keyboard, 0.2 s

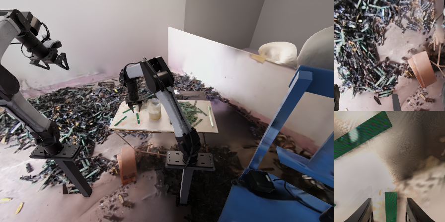R -187 572 721, 0 100 -1, 96 0 27, 33. L -538 294 711, 5 89 45, 100 -1 -9, 98. Camera 599, 0 63 78, 100 0 0

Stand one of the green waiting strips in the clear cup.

R> d2 f12 s2
